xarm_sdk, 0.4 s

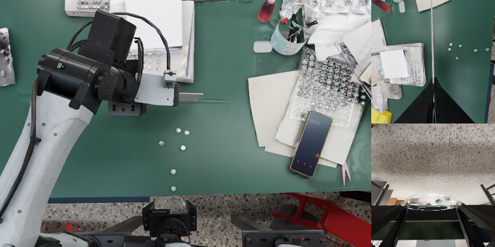R 104 43 -43, 53 1 -85, -2 100 0, 92. L 348 89 214, 22 -27 -94, -97 4 -24, 1. Camera 144 2 797, 23 0 -97, -1 -100 0
right.set_servo_cartesian([104.0, 43.4, -43.0, 180.0, 32.2, -178.9])
right.set_gripper_position(797)
left.set_servo_cartesian([348.1, 88.7, 213.8, -165.7, -14.5, -96.1])
left.set_gripper_position(11)

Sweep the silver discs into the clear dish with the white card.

right.set_servo_cartesian([104.0, 43.4, -43.0, 179.9, 32.2, -178.9])
right.set_gripper_position(754)
left.set_servo_cartesian([346.3, 92.3, 214.4, -165.9, -14.4, -95.3])
left.set_gripper_position(0)
